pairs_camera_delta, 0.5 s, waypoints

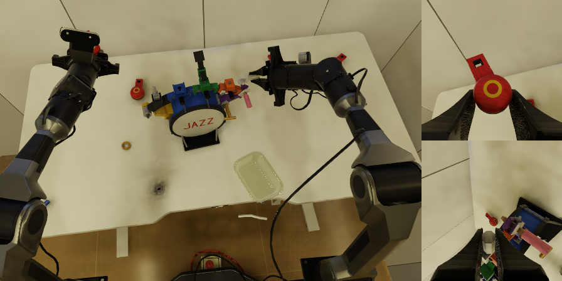R 119 -168 812, -61 -17 77, 17 93 34, 14. L -299 -218 777, -15 -58 80, 97 9 24, 39. Camera 868, -1 -43 -90

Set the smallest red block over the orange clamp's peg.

R: position x=+0 y=+0 z=+0 rotation rx=-0.1 ry=+0.0 rz=+0.0 grip=-14 | L: position x=+166 y=-2 z=-116 rotation rx=-1.2 ry=+9.2 rz=+2.2 grip=-39
